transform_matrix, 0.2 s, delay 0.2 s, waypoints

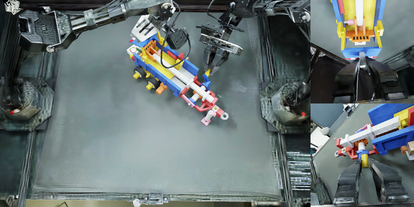R 97 -177 104, -80 39 -46, 59 68 -44, 12. L 179 40 204, 15 22 -96, -77 64 2, 11. Camera -362 5 993, 35 0 -93, 1 -100 0
right matrix: -0.141 0.585 -0.799 0.097 0.622 0.680 0.388 -0.177 0.770 -0.442 -0.460 0.104; gripper: 0.012
left matrix: -0.623 -0.767 0.155 0.179 -0.736 0.642 0.216 0.040 -0.265 0.020 -0.964 0.204; gripper: 0.011

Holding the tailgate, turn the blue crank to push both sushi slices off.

right matrix: -0.153 0.585 -0.796 0.105 0.619 0.685 0.384 -0.169 0.770 -0.435 -0.467 0.096; gripper: 0.006
left matrix: -0.624 -0.765 0.156 0.177 -0.736 0.643 0.212 0.040 -0.263 0.018 -0.965 0.205; gripper: 0.005
